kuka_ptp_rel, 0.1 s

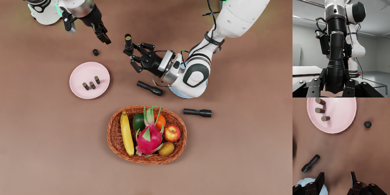R joints 70 -17 -23 -144 5 141 114, 307 -146 249, 1 25 -97, -94 -33 -9, 55. L joints -23 45 -13 -106 -99 85 149, 361 -52 243, -43 -84 32, -89 45 0, 38. Camera 856 33 1050, -33 -2 -94, 0 100 -2

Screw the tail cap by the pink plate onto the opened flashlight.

R: PTP_REL {A1 0.08, A2 0.23, A3 -0.09, A4 -0.46, A5 -0.62, A6 -0.22, A7 -3.42}
R: GRIP(55.8)
L: PTP_REL {A1 0.00, A2 0.02, A3 0.00, A4 0.00, A5 0.00, A6 0.00, A7 -0.07}
L: GRIP(0.0)
